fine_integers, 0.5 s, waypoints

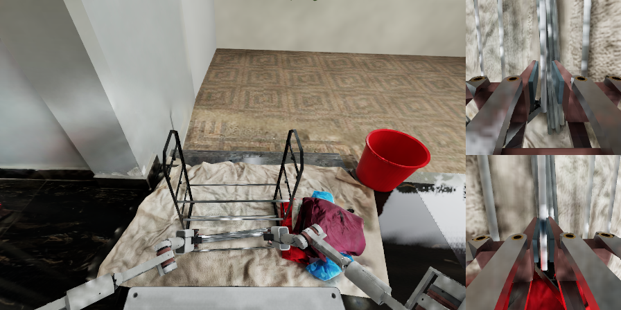R 588 -153 38, 48 24 -85, 87 3 50, 8. L 562 156 60, 47 -26 -84, -88 -3 -48, 17. Base. Camera 113 1 1051, 71 0 -71, 0 -100 0
58831,-15312,3812,19062,21031,7640,800,56208,15565,6042,-19860,20635,-8002,1743,0,0,0

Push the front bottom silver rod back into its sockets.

58832,-15317,3813,19049,21046,7600,0,56998,15431,5722,-19867,20612,-8034,1800,1,3,-10
